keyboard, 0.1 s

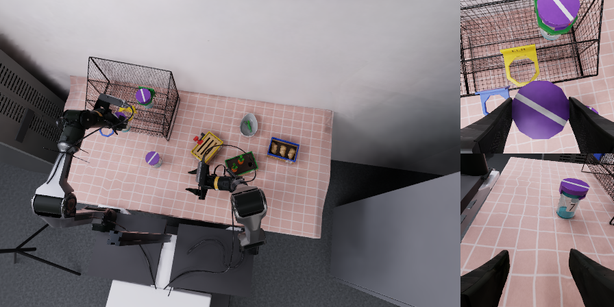R -160 1131 227, -86 48 15, 12 -8 99, 64. L -423 960 431, 13 91 39, 94 2 -35, 59. Camera 1212, 1 96 29, 100 -1 0

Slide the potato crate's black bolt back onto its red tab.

L> a2 w2 q1 x41
